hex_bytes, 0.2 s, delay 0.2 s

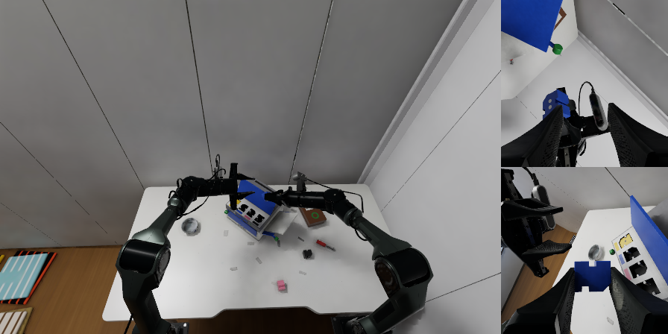R 84 693 478, -86 38 33, 50 73 45, 34. L 16 665 508, 88 35 33, -1 -68 74, 43. Camera 985, 1 74 67, 100 -2 0

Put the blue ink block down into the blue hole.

8297A682D854832870C4B79A7DF7DB7FA7596248DE
